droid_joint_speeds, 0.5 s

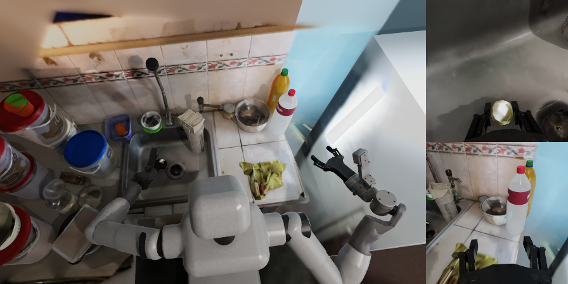R joints -48 30 89 -124 51 44 67, 262 -423 477, 89 40 -24, 41 -91 1, 72. L joints -32 57 66 -80 -67 11 4, 517 299 18, 70 -25 -67, -33 -94 0, 33. Camera -101 22 1325, 48 -3 -88, -11 -99 -2

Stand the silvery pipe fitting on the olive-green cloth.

[0.00, 0.00, 0.00, 0.00, 0.00, 0.00, 0.00, 0.00, 0.00, 0.10, -0.02, -0.14, -0.05, 0.04, 0.04, 0.67]
